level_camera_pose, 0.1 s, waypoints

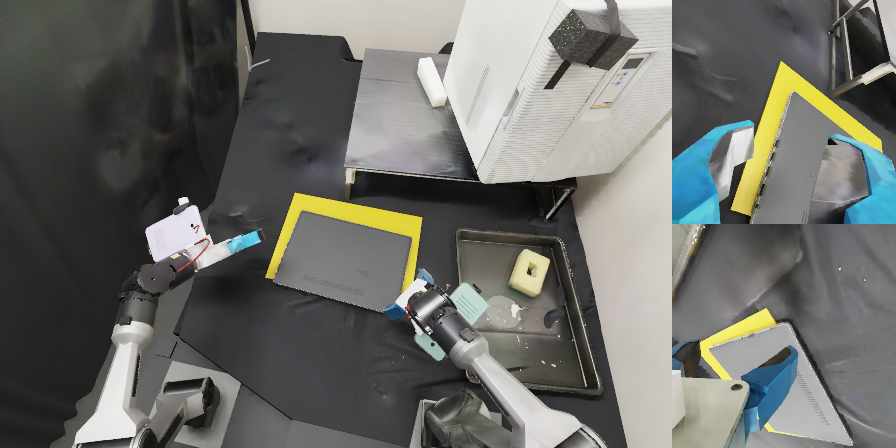R 172 884 359, 5 92 39, -66 32 -68, 105. L -197 834 477, 41 56 72, 79 -61 3, 49. Camera 969, 1 85 53, 100 -1 0
R543721340505592539434532432105 L451709369541556572579439503049

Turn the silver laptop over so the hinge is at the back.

R528715342499585553457548423106 L455717362555563555565426519049
